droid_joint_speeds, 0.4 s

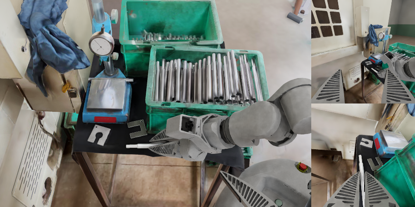R joints -39 17 -44 -89 -2 -69 -19, 526 197 21, 63 23 -74, 54 -82 20, 11. L joints 133 6 -23 -162 -23 11 -2, 324 306 228, 93 1 -37, 1 -100 0, 119. Camera 298 469 765, 35 -42 -84, -77 -64 0

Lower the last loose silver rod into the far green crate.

[-0.04, -0.15, -0.12, -0.43, 0.18, -0.11, -0.12, 1.00, 0.00, 0.00, 0.00, 0.00, 0.00, 0.00, 0.00, 0.01]
